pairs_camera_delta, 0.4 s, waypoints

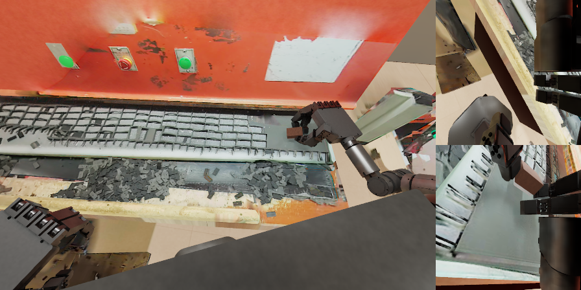R 312 -41 791, -41 45 79, -42 68 -60, 28, tips -107 -49 144, -124 -93 141, -85 -94 138, -52 -80 41, -35 -101 42. L -346 251 473, -10 50 86, -17 -86 48, 72, tips -107 44 149, -136 119 148, -113 139 150, -47 83 41, -29 104 40. Base. Head -14 54. Camera 703, 0 -58 -81

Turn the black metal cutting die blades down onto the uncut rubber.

R: position x=+6 y=-2 z=+2 rotation rx=-0.1 ry=+0.1 rz=+0.6 grip=-5 thumb thumb_x=+0 thumb_y=+0 thumb_z=+0 index index_x=+0 index_y=+0 index_z=+0 middle middle_x=+0 middle_y=+0 middle_z=+0 ring ring_x=+0 ring_y=+0 ring_z=-1 little little_x=+0 little_y=+0 little_z=+0 | L: position x=+0 y=+0 z=+0 rotation rx=+0.1 ry=+0.1 rz=+0.1 grip=-2 thumb thumb_x=+0 thumb_y=+0 thumb_z=+0 index index_x=+0 index_y=+0 index_z=+0 middle middle_x=+0 middle_y=+0 middle_z=+0 ring ring_x=+0 ring_y=+0 ring_z=+0 little little_x=+0 little_y=+0 little_z=+0
